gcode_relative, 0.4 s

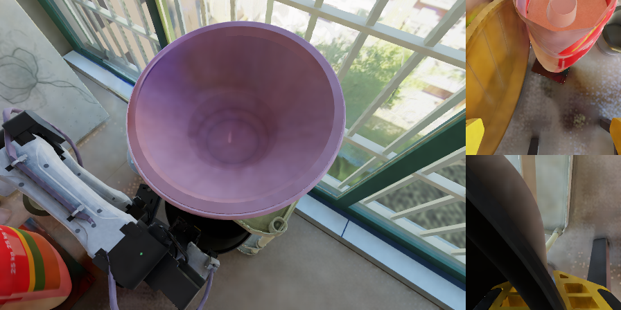R -170 -129 386, -23 -30 -92, 57 72 -38, 5. L 249 72 633, 48 -14 -87, -26 -97 1, 94. Camera -270 -53 958, -3 -46 -89, -100 6 0

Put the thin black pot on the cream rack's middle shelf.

T1 G91 G1 X-0.1 Y-0.1 Z-0.6 A-0.2 B-0.3 C0.2 S0.0
